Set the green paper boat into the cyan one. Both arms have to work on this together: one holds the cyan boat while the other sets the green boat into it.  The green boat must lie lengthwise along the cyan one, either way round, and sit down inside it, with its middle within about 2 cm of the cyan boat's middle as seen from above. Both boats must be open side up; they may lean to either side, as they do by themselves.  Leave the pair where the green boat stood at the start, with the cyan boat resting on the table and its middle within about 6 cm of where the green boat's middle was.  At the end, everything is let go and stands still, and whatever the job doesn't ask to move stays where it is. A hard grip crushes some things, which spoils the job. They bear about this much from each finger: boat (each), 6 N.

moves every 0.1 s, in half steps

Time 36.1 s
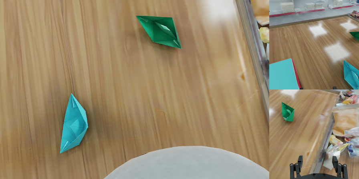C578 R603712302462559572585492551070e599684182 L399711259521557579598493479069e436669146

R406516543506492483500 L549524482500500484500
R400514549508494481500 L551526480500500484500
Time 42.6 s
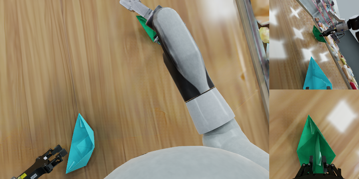C578 R525752351509593535559467574021e554695258 L448751256572525565551418474041e423679162

R502504502 L497486475500494514500
R500504502 L495484477500494514500
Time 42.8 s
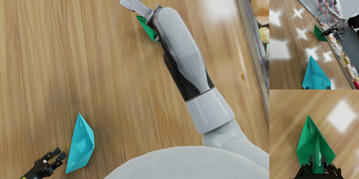C578 R525753351509593535559467574021e554695258 L447749254569529566556421475041e423676158

R500506502 L497486475500494514500
R500506504e512500503 L497486473500492516500
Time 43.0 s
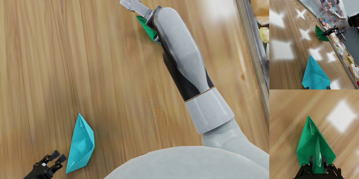C578 R525753351508594534559468574021e554695258 L447748252566532568561424476041e424672154

R500504502e513500506 L497490473500494514500
R507502505 L499492472500494514500e512464467
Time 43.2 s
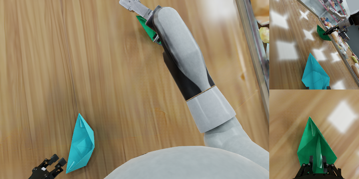C578 R525754352508594534559468574021e555695259 L447747250563535569565428477041e426669151

R505506505502500500500 L499492474500492518500
R504506502 L501494476500494514500
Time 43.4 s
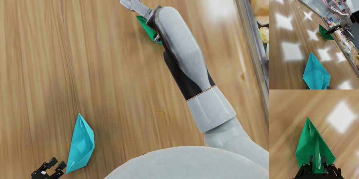C578 R525754352508593535559467574021e555695259 L447746247559539571570432479041e427665148

R504506500 L501496476500494514500
R500506500 L501498476500492516500
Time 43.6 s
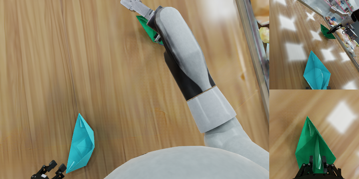C578 R525754353508593535559467574021e555695259 L447746245555542572574436480041e430663145

R500506500 L504498480501492512500
R500506500 L508502485499496506500
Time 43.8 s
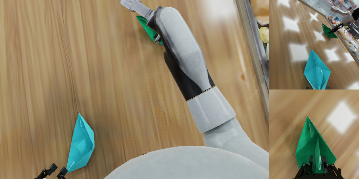C578 R525755353508593535559467574021e555695259 L447746243552544573577439482041e432661143

R502504502 L510506487
R502504502 L510508487500498502500
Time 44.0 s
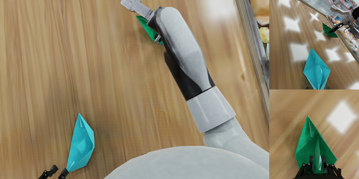C578 R526755353508593535559467574021e555695259 L448746242551544574578439482041e433660142

L510508487
R500502500 L509508489500498502500
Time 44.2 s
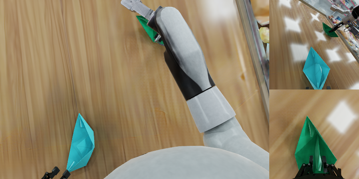C578 R526756353508593535559467574021e554695259 L449747241551544574578440483041e434660142

L507506493
R500502500e509498505 L506506499
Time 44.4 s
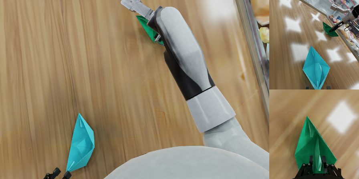C578 R525756353507593535559468574021e555695259 L450747241550545574578440483041e435660141

Re509498505 L508508503
R507502505 L507508505
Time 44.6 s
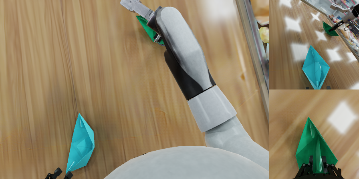C578 R526756353508593535559467574021e555695259 L451748241550545574578440483041e435660141

L505508507
L503506506
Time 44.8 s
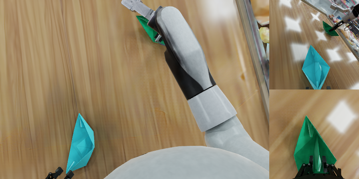C578 R526756353508593535559467574021e555694259 L451749241550545574578440483041e435661142

R496500500 L504506504
R496500500 L505508505
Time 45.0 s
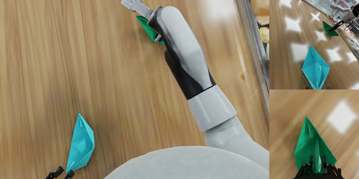C578 R526756353508593535559467574021e555694259 L452749242550545574578440483041e435661142

L505508505
R500502500 L505506507
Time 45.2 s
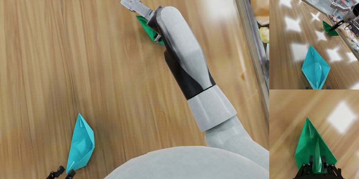C578 R525756353508593535559467574021e555694259 L452750242550545574578440483041e435662142

L503506506
L503506506
